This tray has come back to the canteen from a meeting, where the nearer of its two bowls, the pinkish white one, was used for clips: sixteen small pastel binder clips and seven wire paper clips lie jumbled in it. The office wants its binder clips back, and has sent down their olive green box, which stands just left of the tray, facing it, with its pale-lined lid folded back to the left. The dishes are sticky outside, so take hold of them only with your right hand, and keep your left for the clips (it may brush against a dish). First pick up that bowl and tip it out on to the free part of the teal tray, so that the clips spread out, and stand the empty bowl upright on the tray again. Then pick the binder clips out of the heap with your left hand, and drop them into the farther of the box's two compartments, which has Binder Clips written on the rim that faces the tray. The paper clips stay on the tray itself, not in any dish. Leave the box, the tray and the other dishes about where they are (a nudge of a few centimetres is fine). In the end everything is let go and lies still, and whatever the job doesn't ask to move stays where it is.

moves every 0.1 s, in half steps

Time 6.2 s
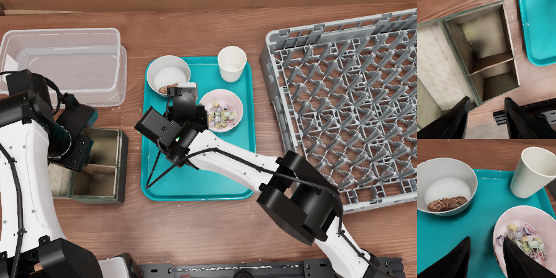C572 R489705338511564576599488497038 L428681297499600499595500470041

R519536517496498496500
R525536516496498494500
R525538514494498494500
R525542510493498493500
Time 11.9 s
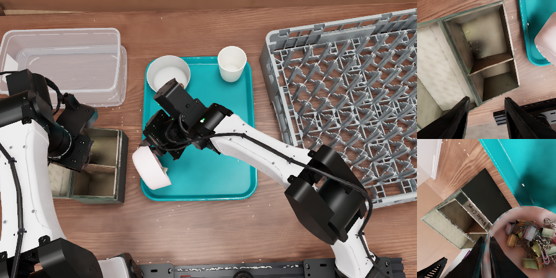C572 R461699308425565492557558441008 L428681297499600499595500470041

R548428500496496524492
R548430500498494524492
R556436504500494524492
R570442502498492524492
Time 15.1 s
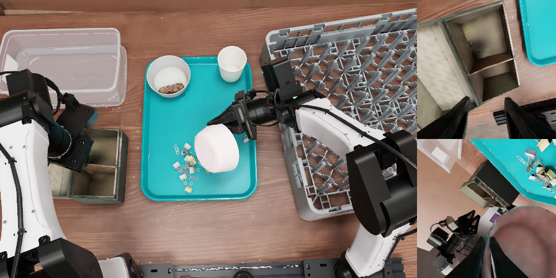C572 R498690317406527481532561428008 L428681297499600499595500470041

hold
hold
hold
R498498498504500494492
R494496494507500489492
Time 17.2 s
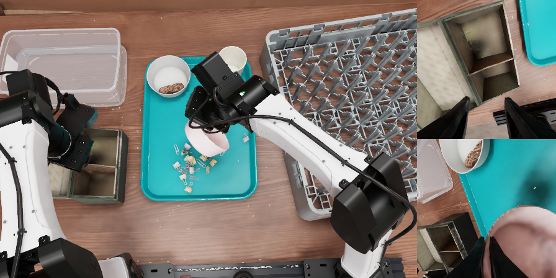C572 R490690325453586519582551473008 L428681297499600499595500470041

R500496576550496454492
R502498576550496454492
R504500574548496454492
R506500572548496452492
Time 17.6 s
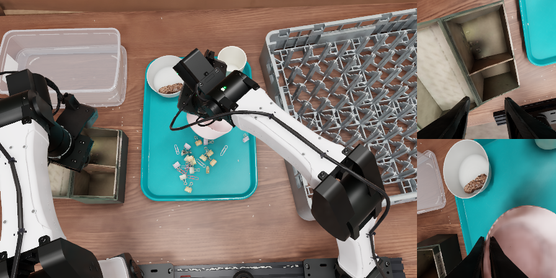C572 R490692335469588535591538485008 L428681297499600499595500470041

R507502568548496452492
R507502564548496450492
R509504559546498450492
R507502558548498450492
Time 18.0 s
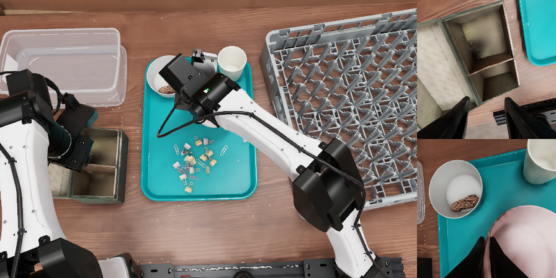C572 R491697343487586549598518494008 L428681297499600499595500470041

R506512550548498452492
R507520544548500450492
R510534529539502457492
R517548515527504464492
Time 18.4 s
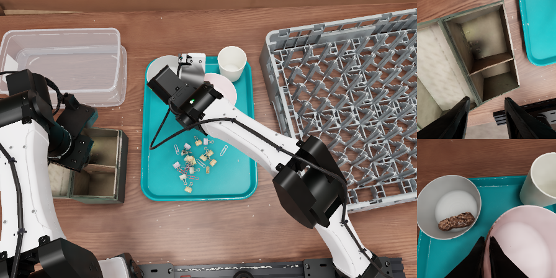C572 R490702349499577564600502499008 L428681297499600499595500470041

R518550505520504470492
R516540503516504477492
R510530501515504481492
R506516500511504485492
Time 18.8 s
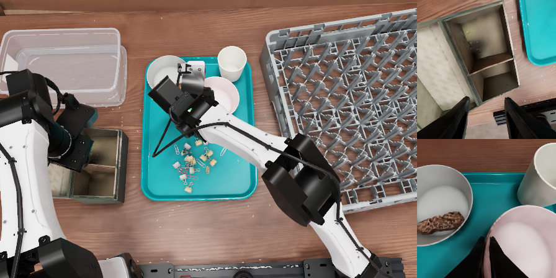C572 R491708350504574568600495499008 L428681297499600499595500470041

R506516498509504487492
R504514498509502489492
R504518496509502489492
R504520496507502487492
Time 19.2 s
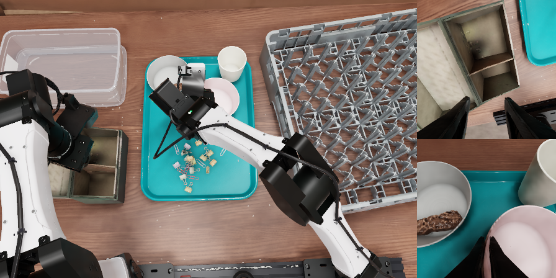C572 R492710350505573568600494499008 L428681297499600499595500470041

R504522496507504487492
R502520496507504489492
R502512498507504491492
R502510496507504491492
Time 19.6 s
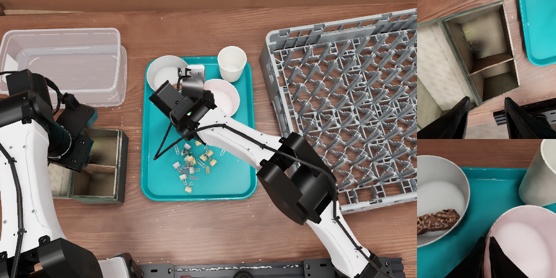C572 R492712350506573568600493499008 L428681297499600499595500470041

R502510496505504492492
R502510496505502492492
R502510496505502492492
R502510494505502492492
R502510494506502494492
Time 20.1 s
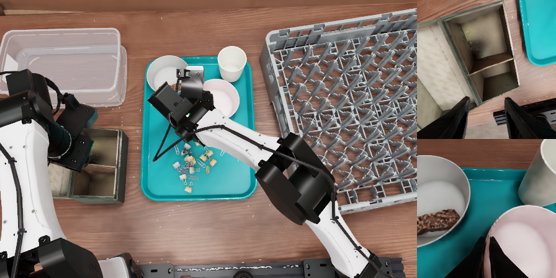C572 R492712350507571570600491499008 L428681297499600499595500470041

R502508496504502496492
R504508498
R502506498
R502506498
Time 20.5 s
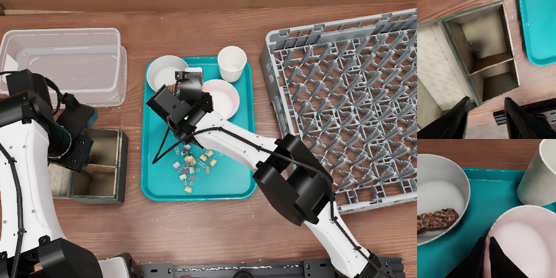C572 R492713350509570571599489498008 L428681297499600499595500470041

R502506498
R502506498
R502506498
R502504500
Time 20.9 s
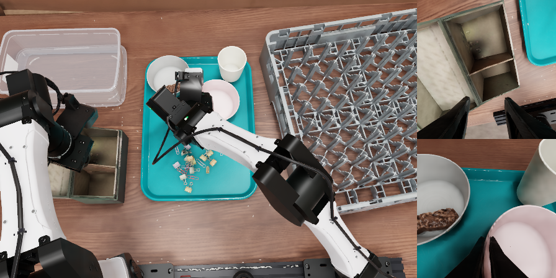C572 R492713350509569571599489498008 L428681297499600499595500470041

R500504498
R500504498
R500504500
R500504500
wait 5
R500502500498500500532
R500502498498500500532
R500498500500500500521
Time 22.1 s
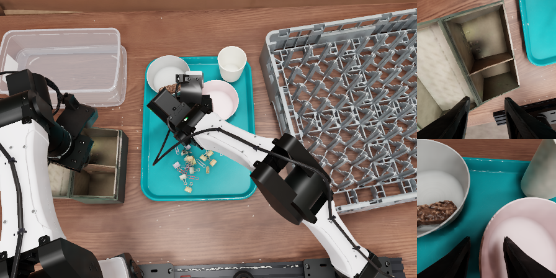C572 R492716348509572569599490499038 L428681297499600499595500470041

R500480506
R501474508506500500500
R501476508506500500500
R498456504506500500500
R498438500506500500500
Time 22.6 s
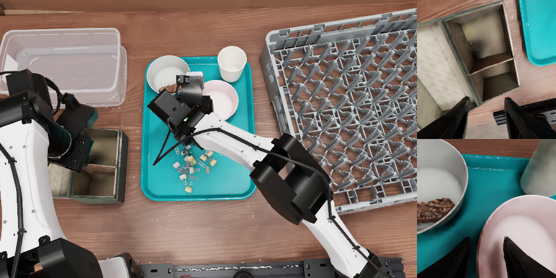C572 R493717347510573568599488499038 L428681297499600499595500470041

R504408494508500503500
R502376496513498507500
R501354492515494511500
R501380492513494509500
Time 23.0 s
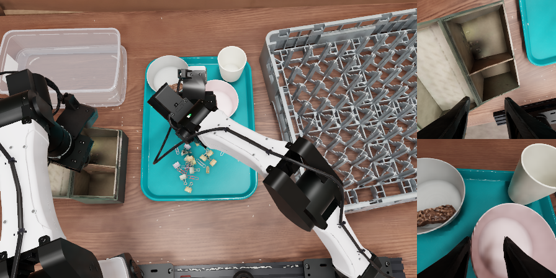C572 R494704346508572569599490498038 L428681297499600499595500470041

R523408482510488505500
R544434472508484503500
R558434469508478503500
R542432479508480505500
